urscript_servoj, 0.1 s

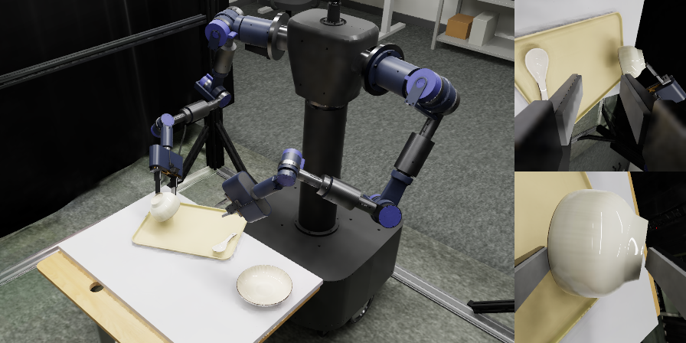R joints 84 -72 -73 -95 69 55 -115, 484 -317 109, 60 61 -51, 70 -11 70, 77. L joints 54 87 -56 -89 -44 71 -68, 498 -6 204, 16 -73 -67, 13 -65 75, 31. Camera 1499 1040 1343, -62 -55 -56, -67 75 0
servoj([1.4593, -1.2648, -1.2657, -1.6497, 1.1993, 0.9569, -2.0033]) # right
rq_move(37) # right
servoj([0.9351, 1.5118, -0.9814, -1.5547, -0.7669, 1.2338, -1.1808]) # left
rq_move(168) # left

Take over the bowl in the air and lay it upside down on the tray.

servoj([1.4176, -1.2145, -1.3066, -1.6867, 1.1894, 0.8950, -2.1620]) # right
rq_move(150) # right
servoj([0.9362, 1.5152, -0.9754, -1.5522, -0.7651, 1.2361, -1.1811]) # left
rq_move(171) # left
